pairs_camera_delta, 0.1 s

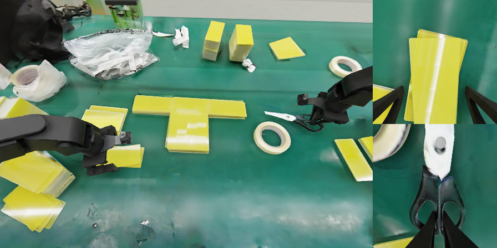R 441 -9 574, -2 51 86, 26 -83 50, 11. L -221 99 519, 24 44 87, 16 86 -48, 87. Base. Camera 525, 2 -49 -87

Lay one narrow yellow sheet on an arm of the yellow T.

R: position x=+6 y=+0 z=-3 rotation rx=+0.2 ry=+0.4 rz=+0.4 grip=-11 | L: position x=+0 y=+0 z=+0 rotation rx=-0.1 ry=+0.0 rz=+0.0 grip=+1 | base forward=+0 left=+0 turn_left=+0.0
